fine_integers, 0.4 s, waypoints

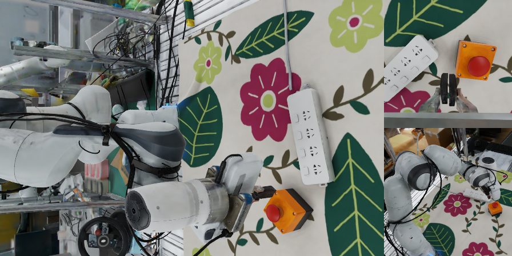R 544 -156 116, 1 -1 -100, -47 -88 0, 0. Camera 1058 -13 673, -83 0 -56, 56 0 -83
54358,-15604,11599,30440,-7653,212,0

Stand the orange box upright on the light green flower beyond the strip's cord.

53351,-19602,12599,30139,-8879,46,7321
